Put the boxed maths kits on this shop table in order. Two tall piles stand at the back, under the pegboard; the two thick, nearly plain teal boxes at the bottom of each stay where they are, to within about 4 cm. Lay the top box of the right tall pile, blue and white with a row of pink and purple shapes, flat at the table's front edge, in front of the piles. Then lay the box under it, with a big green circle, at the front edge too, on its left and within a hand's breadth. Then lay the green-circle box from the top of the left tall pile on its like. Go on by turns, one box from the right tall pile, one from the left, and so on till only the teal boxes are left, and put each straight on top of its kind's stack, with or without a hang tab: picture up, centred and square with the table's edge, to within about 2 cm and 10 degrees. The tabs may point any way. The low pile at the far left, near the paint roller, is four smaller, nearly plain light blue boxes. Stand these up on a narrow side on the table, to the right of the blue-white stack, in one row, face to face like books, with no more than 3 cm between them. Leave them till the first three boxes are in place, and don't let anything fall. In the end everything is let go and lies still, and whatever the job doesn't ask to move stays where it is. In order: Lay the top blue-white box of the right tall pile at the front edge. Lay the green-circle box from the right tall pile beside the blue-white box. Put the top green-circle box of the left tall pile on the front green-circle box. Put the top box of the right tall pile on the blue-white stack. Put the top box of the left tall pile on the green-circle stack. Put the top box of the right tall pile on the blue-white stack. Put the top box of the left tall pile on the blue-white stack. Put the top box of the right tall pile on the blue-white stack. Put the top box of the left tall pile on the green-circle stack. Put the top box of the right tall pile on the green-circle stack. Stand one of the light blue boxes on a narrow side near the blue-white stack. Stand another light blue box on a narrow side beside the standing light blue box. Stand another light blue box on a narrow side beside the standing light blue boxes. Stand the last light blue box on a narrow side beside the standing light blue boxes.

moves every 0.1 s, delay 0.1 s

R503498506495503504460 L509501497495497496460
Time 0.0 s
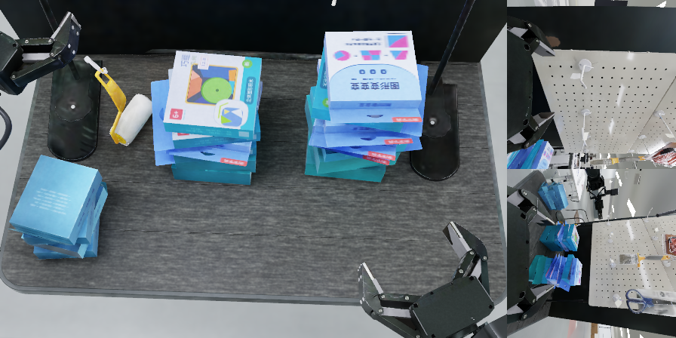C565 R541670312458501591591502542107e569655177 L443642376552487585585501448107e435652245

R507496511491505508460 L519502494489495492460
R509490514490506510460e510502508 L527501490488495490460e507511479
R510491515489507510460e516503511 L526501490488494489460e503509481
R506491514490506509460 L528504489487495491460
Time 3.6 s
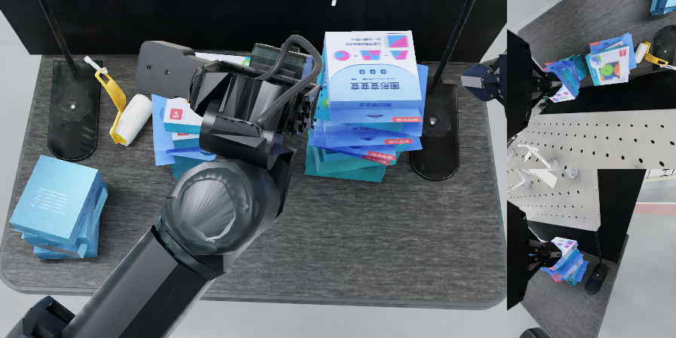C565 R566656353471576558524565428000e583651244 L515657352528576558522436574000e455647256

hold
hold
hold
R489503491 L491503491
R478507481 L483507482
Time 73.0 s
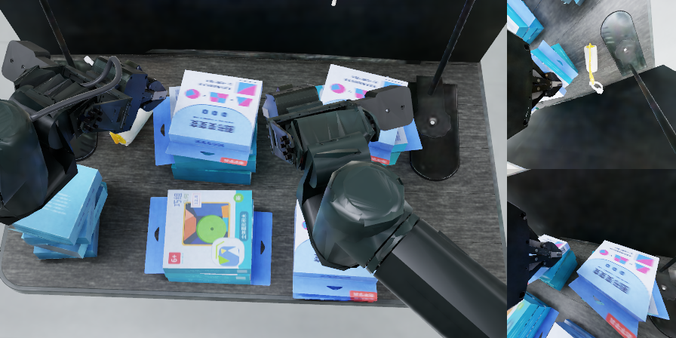C565 R508692363476576561518565426000e568642260 L468693371538576553536435567000e416626265

R498517499e498497503 L503517498
R495512499e498495505 L504511498
R495504502 L507506497
R493500502 L508502498
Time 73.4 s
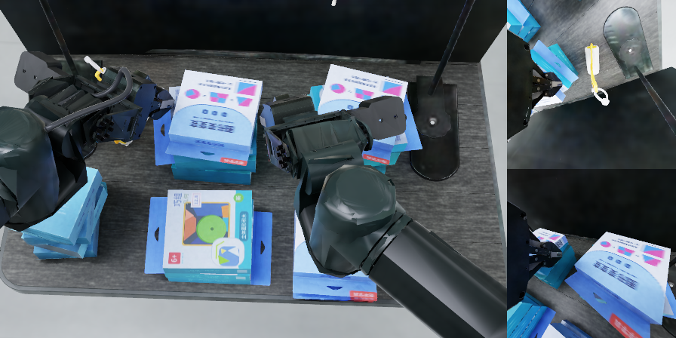C565 R507698363476576560518564426000e567641261 L470697370538576553536436567000e419628266

R493501501 L509502498
R495498501 L506499498
R497494500 L505495497
R497484499e508493507 L504486498
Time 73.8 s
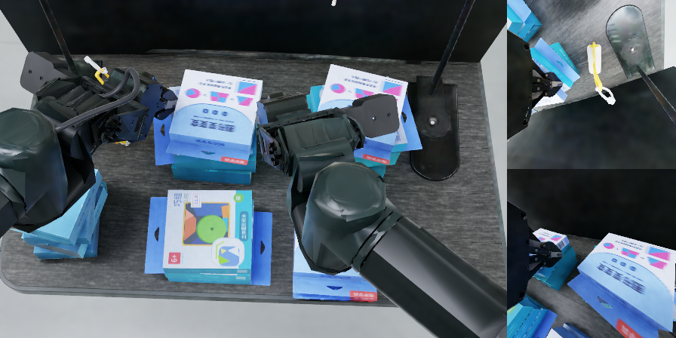C565 R505697364477577560518564425000e565640262 L472697370537576553536436568000e419628266

R496476500e511491508 L504478499
R496482501 L503484500
R495494500 L503493500
R496500498 L504499498
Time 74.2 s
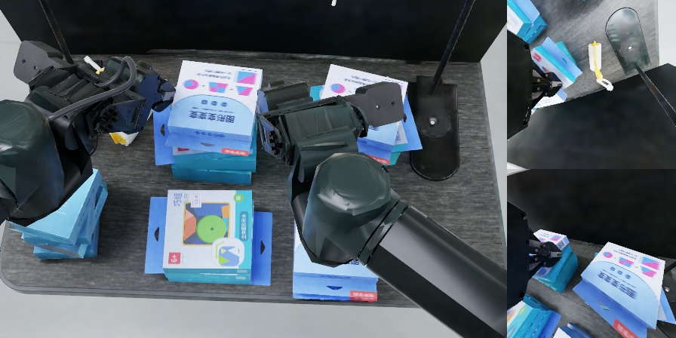C565 R506691364477576560518564426000e568638264 L472692370537576553536436568000e417627265

R497500498 L504500498
R496500499 L504500498
R496500499 L504500498
R496500499 L504500499
R497499499 L504499499
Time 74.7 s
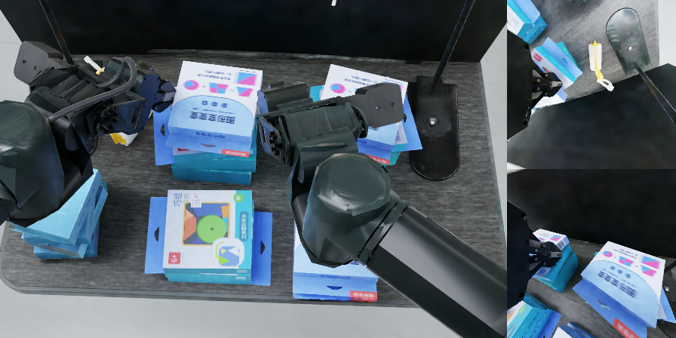C565 R506692364477577560518564425000e569638263 L472692370537576553536436568000e416627265

R497499499 L503499499
R497499499 L503500499
R497499499 L503500499
R497499499 L503500499
R497499499 L503500499
R497499499 L503500499
R503496486 L509496486
R509492473 L515493473
R509495475 L515495473
R510496476500498501500 L516497473500500500500
R514495473 L520496470
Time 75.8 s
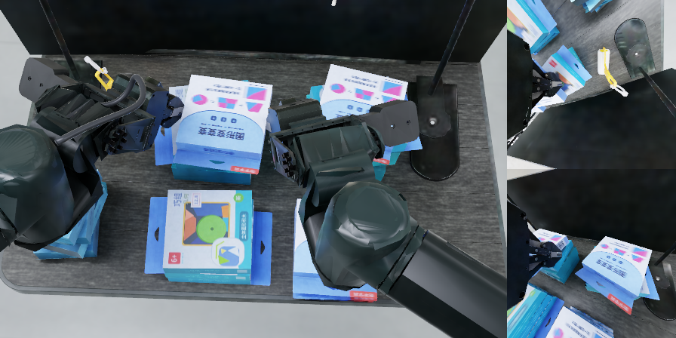C565 R509689356477577560518564425000e576641259 L475689362536576553535436568000e412629261

R517496473500498500500 L523497468500500499500
R518497474500497500500 L523499470500499499500
R520498475500497500500 L526501469499499500500
R521499476500498501500 L527502470499499500500
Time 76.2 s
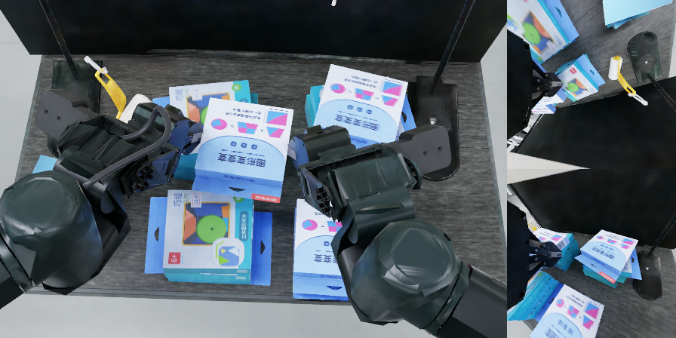C565 R517688345475577559521564426000e588643253 L483688351535576555533436569000e410632256

R523501478501498501500 L529504472e511518490
R524503478501497500500 L530506471500499499500e514519490
R523504479500497500500 L529507472
R524506481500497500500 L529509474499499500500
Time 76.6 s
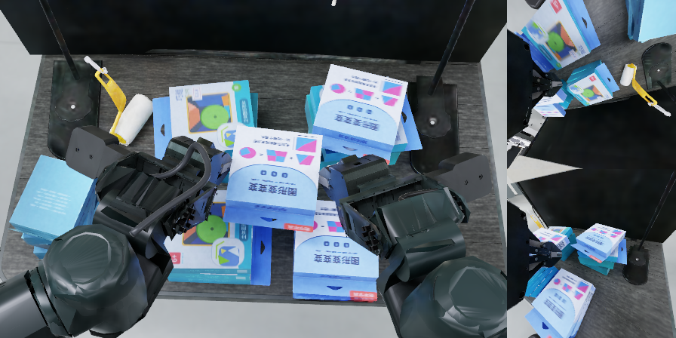C565 R527689336473577558523564427000e600642244 L493689340533576556531435570000e414638253

R525508482 L530512475499498500500
R525510482500498500500 L531513475
R524513483 L530516477499500500500
R524516485500498501500e517497477 L530519479
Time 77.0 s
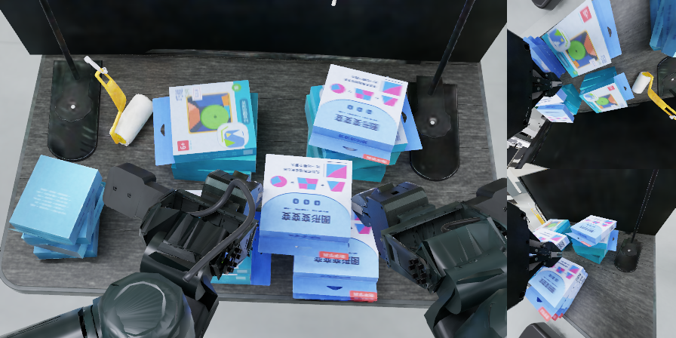C565 R537693328471577557526564428000e610640236 L503693332531576557529436571000e421643251

R520516487e512498480 L526519482499500499500
R516519489 L522522485e520514490
R514522491 L520524488e520514489
R508520494 L513522491
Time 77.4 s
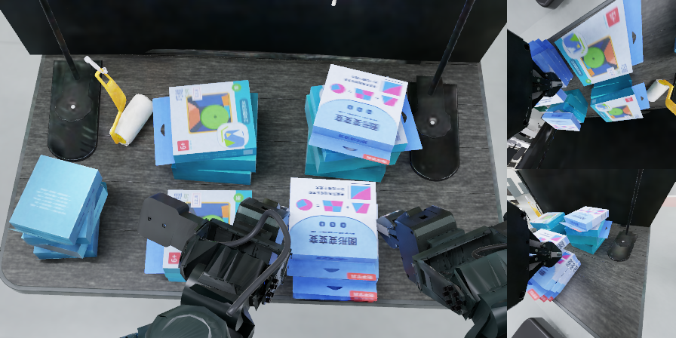C565 R546701324470576557526564428000e615638229 L511701326531576557527436571000e428648249

R502515498 L507516495
R498511499 L504511498
R498509498 L503509499
R501505498 L500505499
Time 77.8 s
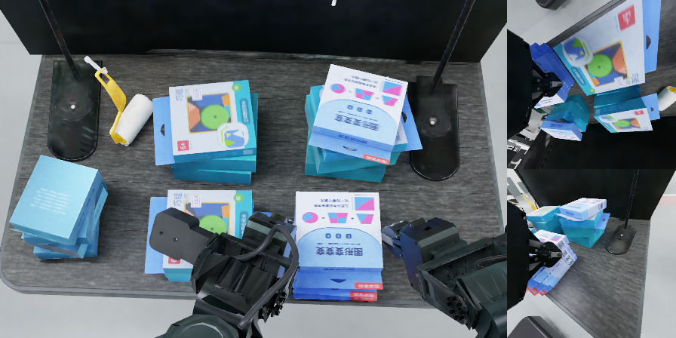C565 R547706323470576557526564428000e615639228 L513707325531577556527436572000e431650247

R505502498 L495502499
R508500498 L492499499
R511498499 L489498501
R512483501 L488485503
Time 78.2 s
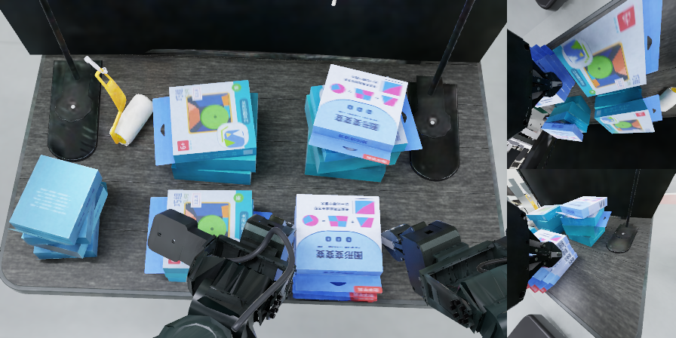C565 R548707322468576556527564428000e616638227 L513707324533576556528436571000e430650246

R512469502 L488472503
R510478504 L492478506
R507493504 L493493505
R507501502 L493501503
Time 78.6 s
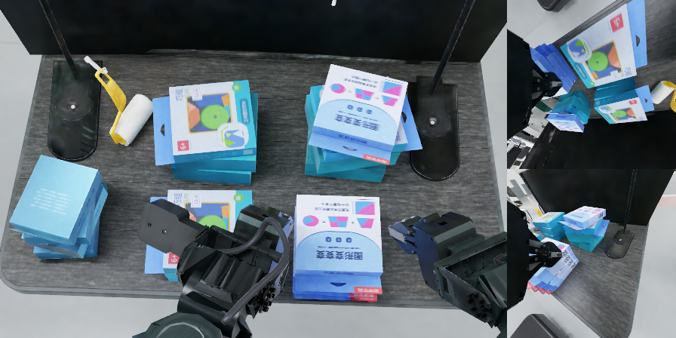C565 R549699322468576557527565428000e619635227 L512699324533576556528436571000e427648247

R507501502 L493502503
R507501502 L493502503
R507501502 L493502503
R506501501 L495502503
R504500501 L497501502
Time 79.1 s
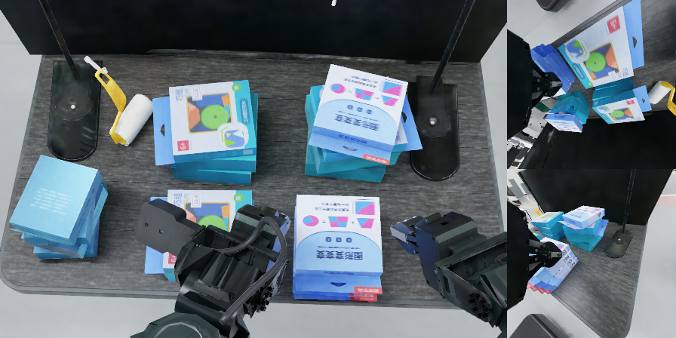C565 R550699322469576557527564428000e619635227 L510699324532576556528436571000e426648247

R502500501
hold
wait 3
R503494513 L503495514501500500500
R507489526 L506489527
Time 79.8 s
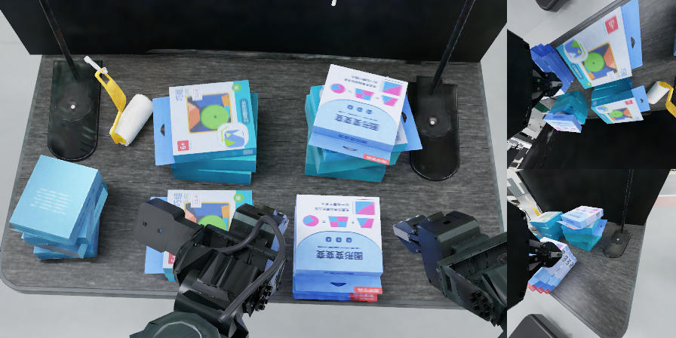C565 R551699323469577556527564428000e619635227 L510699325532576556528436572000e427648248

R505489522 L506489522
R505491521501502500500 L506490524503502499500
R505491524500503500500 L507491529503504498500
R505489525 L505489530503502498500
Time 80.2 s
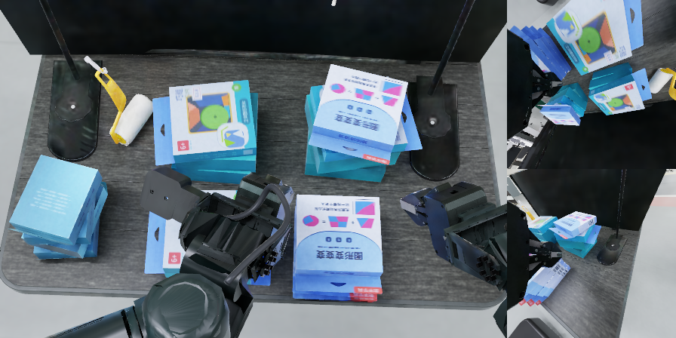C565 R554696332471577557525564427000e618634232 L512696335534575557529434569000e429646253

R506490525500503500500 L505489530504502499500
R507491526500504500500 L508490532504504498500
R506490524501503501500 L506490530503503498500
R506491524500503501500 L505490531503503499500
